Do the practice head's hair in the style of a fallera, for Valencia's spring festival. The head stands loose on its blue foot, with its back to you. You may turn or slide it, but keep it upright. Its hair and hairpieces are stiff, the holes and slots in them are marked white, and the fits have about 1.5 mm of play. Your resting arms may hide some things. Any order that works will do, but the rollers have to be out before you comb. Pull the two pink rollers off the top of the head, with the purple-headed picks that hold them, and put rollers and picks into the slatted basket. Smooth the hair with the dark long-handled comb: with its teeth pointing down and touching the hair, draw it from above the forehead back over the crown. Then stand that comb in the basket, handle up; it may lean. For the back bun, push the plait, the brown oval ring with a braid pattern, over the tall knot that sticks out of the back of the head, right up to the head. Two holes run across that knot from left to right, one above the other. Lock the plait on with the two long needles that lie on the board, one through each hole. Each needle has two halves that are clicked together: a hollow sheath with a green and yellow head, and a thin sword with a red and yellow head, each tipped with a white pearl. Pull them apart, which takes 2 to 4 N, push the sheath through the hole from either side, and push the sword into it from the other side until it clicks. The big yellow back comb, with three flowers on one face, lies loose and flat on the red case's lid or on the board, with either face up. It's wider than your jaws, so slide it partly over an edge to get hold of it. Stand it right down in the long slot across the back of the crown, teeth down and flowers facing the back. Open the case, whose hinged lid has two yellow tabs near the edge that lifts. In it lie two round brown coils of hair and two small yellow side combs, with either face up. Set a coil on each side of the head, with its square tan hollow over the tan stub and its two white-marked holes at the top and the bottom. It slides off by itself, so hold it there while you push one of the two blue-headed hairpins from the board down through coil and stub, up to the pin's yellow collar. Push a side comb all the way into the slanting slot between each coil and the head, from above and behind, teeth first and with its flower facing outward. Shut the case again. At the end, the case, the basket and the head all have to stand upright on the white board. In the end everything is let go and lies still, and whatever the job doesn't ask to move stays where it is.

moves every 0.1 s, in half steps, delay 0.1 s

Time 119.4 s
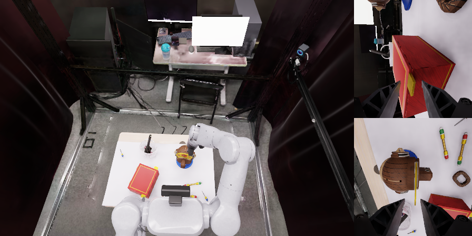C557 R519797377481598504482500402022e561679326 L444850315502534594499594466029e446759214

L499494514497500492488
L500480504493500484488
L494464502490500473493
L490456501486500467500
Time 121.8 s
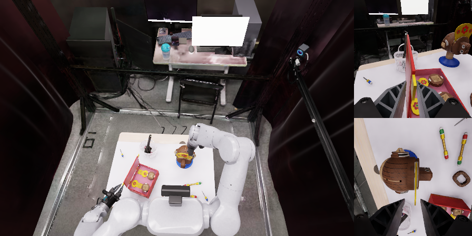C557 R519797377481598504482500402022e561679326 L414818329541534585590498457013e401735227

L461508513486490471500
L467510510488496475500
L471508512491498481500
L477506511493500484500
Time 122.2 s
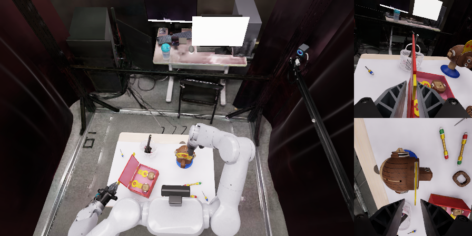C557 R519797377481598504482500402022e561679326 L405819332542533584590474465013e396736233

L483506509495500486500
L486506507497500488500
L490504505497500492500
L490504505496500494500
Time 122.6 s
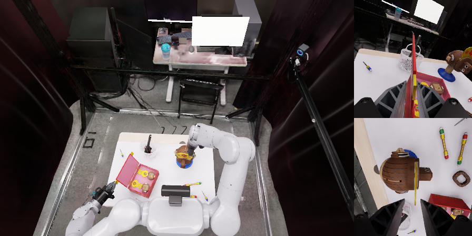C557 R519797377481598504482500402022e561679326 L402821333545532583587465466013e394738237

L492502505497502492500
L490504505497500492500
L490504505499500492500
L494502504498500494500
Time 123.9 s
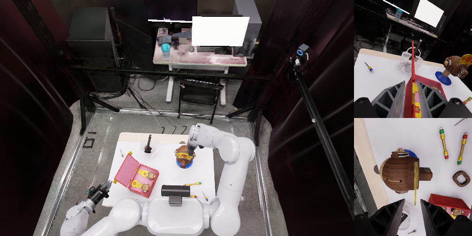C557 R519797377481598504482500402022e561679326 L396814333547531583585460466017e393736237

L420452499
L446472500
L482492503
hold
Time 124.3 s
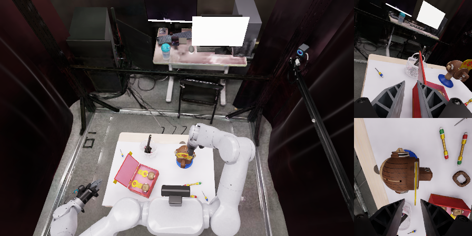C557 R519797377481598504482500402022e561679326 L385807333546532583586461467017e392733238

hold
R490504501500500500537
R478510503500500500537
R470512504500500500523
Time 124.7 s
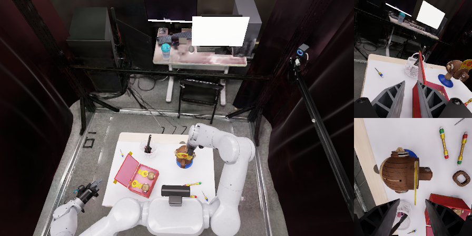C557 R517797377481598504482500402054e560680327 L385807333547532583586461467017e392733238

R472514504
R472514504502498500500
R472514502
R470512502
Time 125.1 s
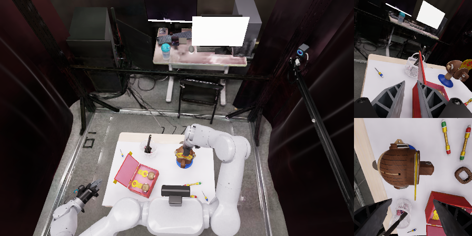C557 R513799378481598504482501402058e557682329 L385807333547532583586461467017e392733238

R476510504
R476512504
R474514504
R472514502502498498500
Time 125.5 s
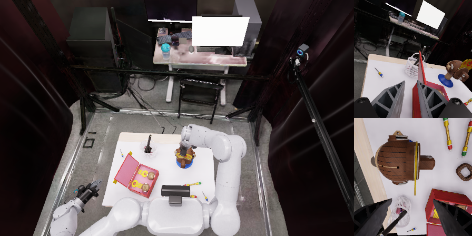C557 R508801378481598504483501402058e554684331 L385807333547532583586461467017e392733238

R472514504
R470512502
R470514504
R470514504
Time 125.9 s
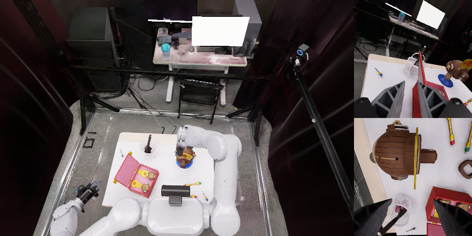C557 R502804379481598505483502401058e550686332 L385807333547532583586460467017e392733238

R476512502
R476512500502498500500
R474512502
R470514502
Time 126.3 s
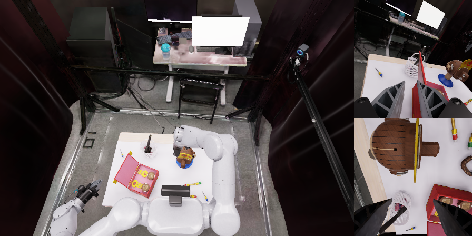C557 R498806380481598505484502401058e547688334 L385807333547532583586460467017e392733238

R470514502502498502500
R470514500
R470514500
R470514502
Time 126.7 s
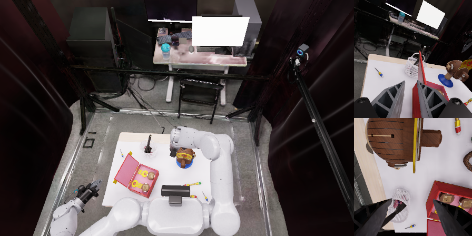C557 R492808380480598506485503401058e544691335 L385807333547532583586460467017e392733238

R476512502
R476514500502498500500
R474514500
R470516496502498502500
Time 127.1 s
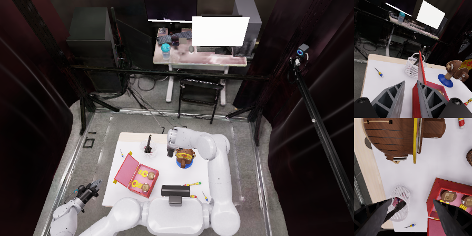C557 R487810381480598507486504401058e541694336 L385807333547532583586460467017e392733238

R470516498
R470516498
R470516498502500502500
R470516498e495522508
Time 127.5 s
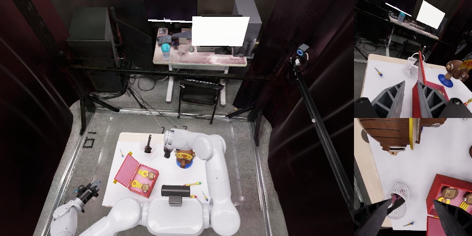C557 R482813381479597508486505401058e538697337 L385807333547532583586460467017e392733238

R474512496502498502500e499522508
R476514496
R476516496502500504500
R472518494
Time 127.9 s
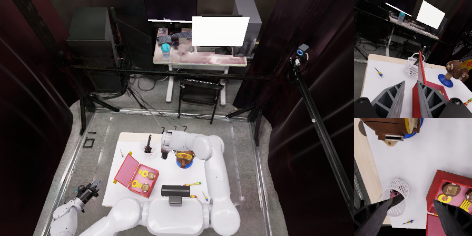C557 R477816380477597509487506401058e537701338 L385807333547532583586460467017e392733238

R472518492
R472518494502502504500
R472518492e501526508
R473518490e501528508
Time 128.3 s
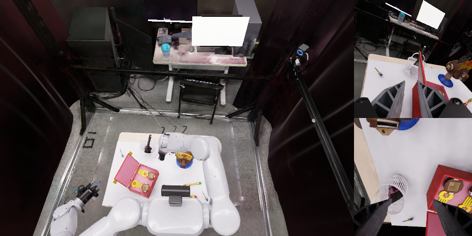C557 R472819380475596511486507401058e535704339 L385807333547532583586460467017e392733238

R476514494500500504500
R478514497
R476516494502502504500
R473518490
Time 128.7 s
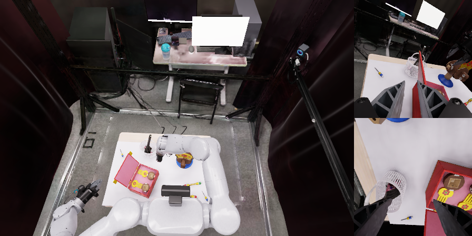C557 R468822379474596511486508401058e534708340 L385807333547532583586460467017e392733238

R473518488500502504500
R471518490500504506500e504532506
R472518492500504506500e505536508
R474520492500504504500
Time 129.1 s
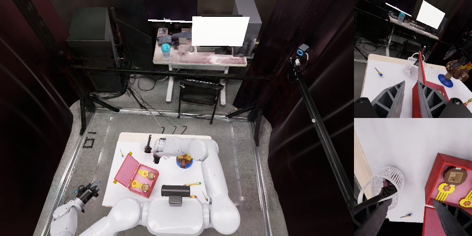C557 R462825377471595512484508402058e533713341 L385807333547532583586460467017e392733238

R480516495
R479516489500502504500
R479516489498504504500e504530504
R477520484498506504500e504534504
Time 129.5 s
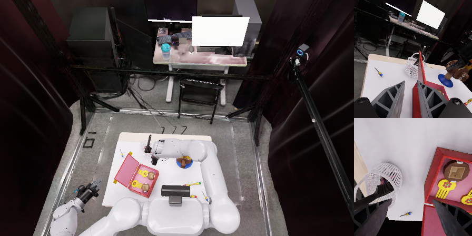C557 R459828376469594513482508402058e533717341 L385807333547532583586460467017e392733238

R477520486498508506500
R477520484498506504500
R477518486500504504500
R475520484498504504500
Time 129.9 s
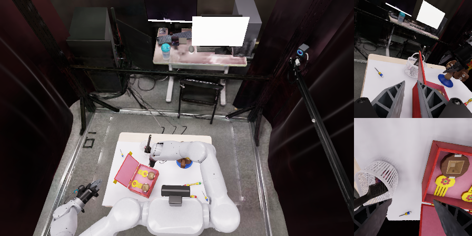C557 R455831374467593514477506403058e532723342 L385807333547532583586460467017e392733238

R481516489498504504500e502532500
R481516485500504504500e504532500
R485520481498506502500
R485522479496506502500
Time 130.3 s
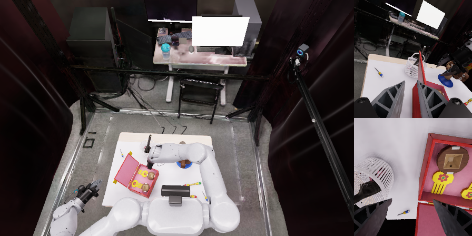C557 R451835372465593515475506403058e532728342 L385807333547532583586460467017e392733238

R483520479498506502500
R483520479498506502500
R481520477498504504500e502536496
R481518479498504504500e504538496
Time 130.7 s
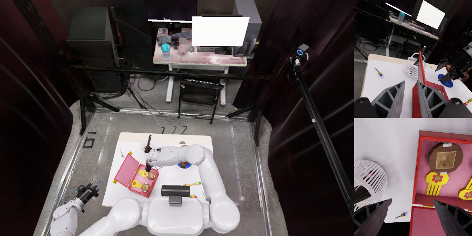C557 R448838368465592515471504404058e530732341 L385807333547532583586460467017e392733238

R487518481496506502500
R491516485
R491514483498504500500
R491514481
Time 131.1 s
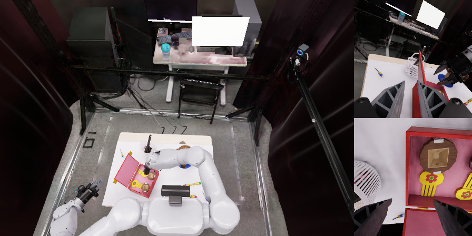C557 R446842365464592515468503405058e531737340 L385807333547532583586460467017e392733238

R491512483e504524496
R493510486498502502500e506526496
R495512488
R497510492
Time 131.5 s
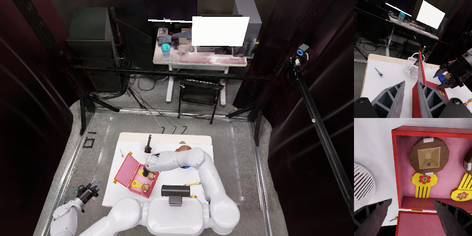C557 R444844362464592514467502406058e531741339 L385807333547532583586460467017e392733238

R495508492500504500500
R495508492
R495506490
R495506492e506520496
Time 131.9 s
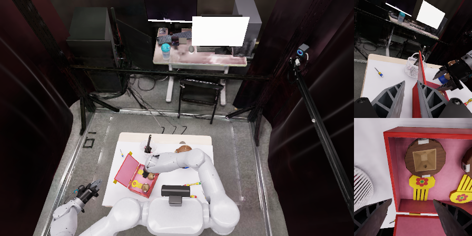C557 R444845360464592515465502406058e530743339 L385807333547532583586460467017e392733238

R495506492e508524495
R497508490496504502500
R498508494
R498508494
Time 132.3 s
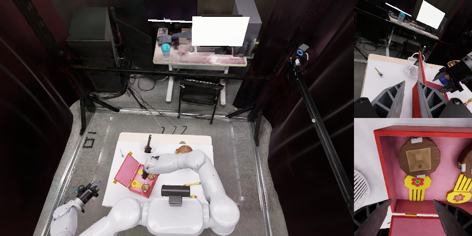C557 R443846359464592514465501406058e531746338 L385807333547532583586460467017e392733238

R498508494
R497506492
R497506492
R496506494500502500500e502520494
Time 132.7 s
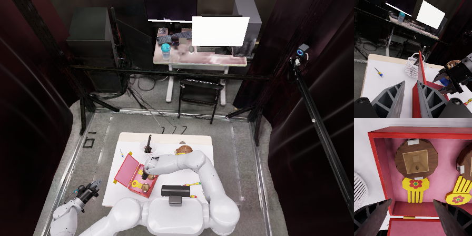C557 R443847358464592514464500407058e531747338 L385807333547532583586460467017e392733238

R496506496e504518494
R500504496
hold
hold
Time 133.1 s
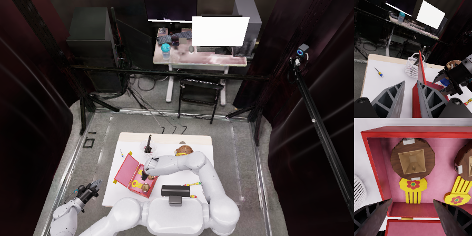C557 R442848357464592514464500407058e531749337 L385807333547532583586460467017e392733238

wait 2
R498504500
R498508500
R496510498
R496510498
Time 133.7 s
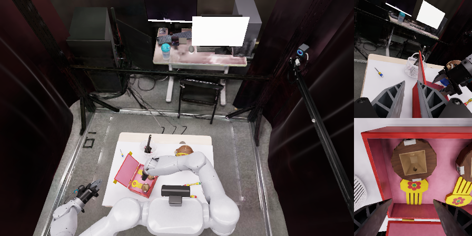C557 R442849357464592515463500407058e531750337 L385807333547532583586460467017e392733238

R496506498
R498506498
R496508498e502518494
R496510498e501520492
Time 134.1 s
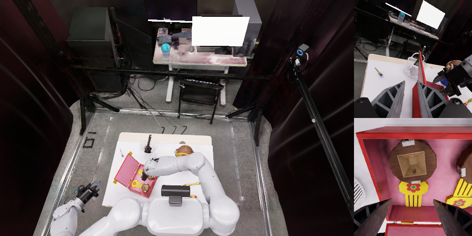C557 R442850357464592515464501407058e531751336 L385807333547532583586460467017e392733238

R496512496
R500508500
R498506498
R496508498
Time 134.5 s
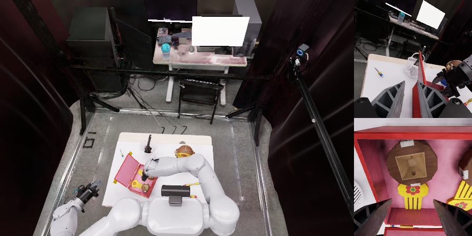C557 R442852357464592515463500407058e531753335 L385807333547532583586460467017e392733238

R496508498
R496508498
R496506498e501516492
R496508498e501516492
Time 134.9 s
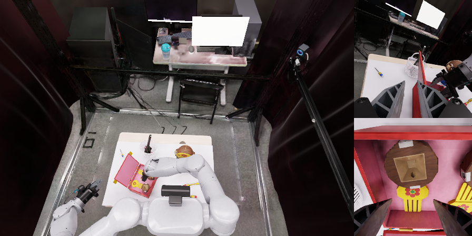C557 R441853357464592515464501407058e530754335 L385807333547532583586460467017e392733238

R498510498
R500510500
R498510500
R496506498
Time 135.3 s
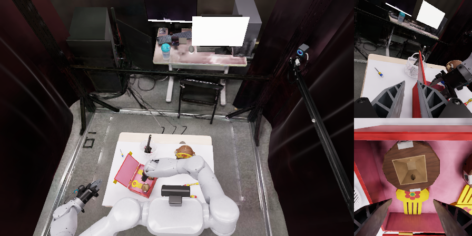C557 R441855357464592515463500407058e530756334 L385807333547532583586460467017e392733238

R496506498
R496508498
R498510498
R498510500e501516490
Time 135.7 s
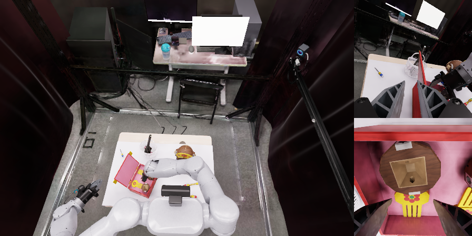C557 R441856357464592515463500407058e529757333 L385807333547532583586460467017e392733238

R498506500e501516492
R498508496
R498508496
R498508496
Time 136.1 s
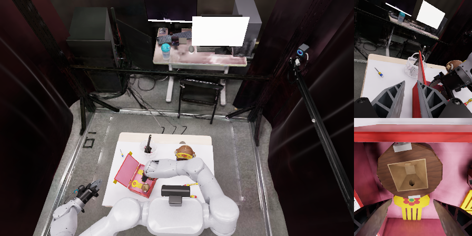C557 R441858357464592515463500407058e529759332 L385807333547532583586460467017e392733238

R496506496
hold
hold
R500500500
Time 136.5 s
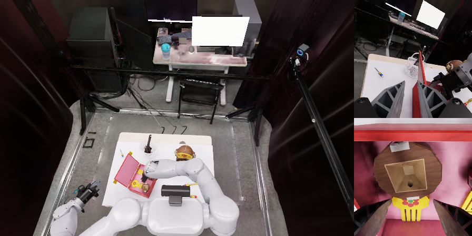C557 R441858357464592515463500407058e529759331 L385807333547532583586460467017e392733238

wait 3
R500500500500500500460
R500500500500500500460
R500500502500500500460
R500500502500500500460
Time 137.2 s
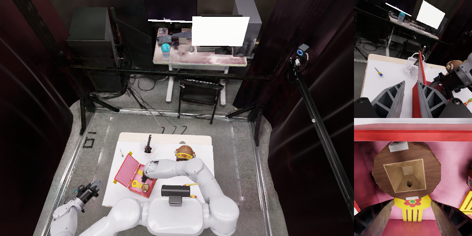C557 R441858357464592514464500407050e529759331 L385807333547532583586460467017e392733238

R500500502500500500460
hold
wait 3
R504468498
R508436497500502500490
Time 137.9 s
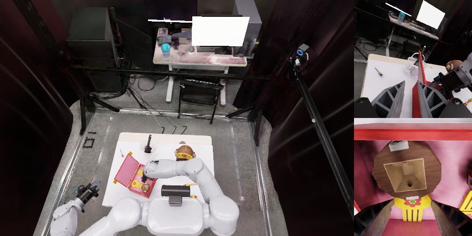C557 R441858356464592514464500407050e530759332 L385807333547532583586460467017e392733238

R533426488490508503490
R564434476482514507490
R569466483486512503490
R549486491492508501490e549484511
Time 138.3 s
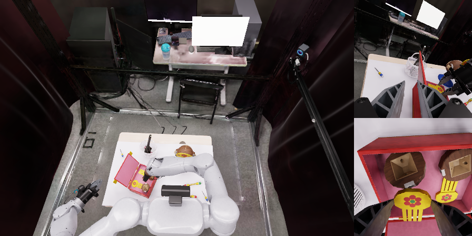C557 R447844353462592510458492409050e542755337 L385807333547532583586460467017e392733238

R535496488492506499490e530484508
R533496488492506499490
R531494490492506501490
R529490492494506502490
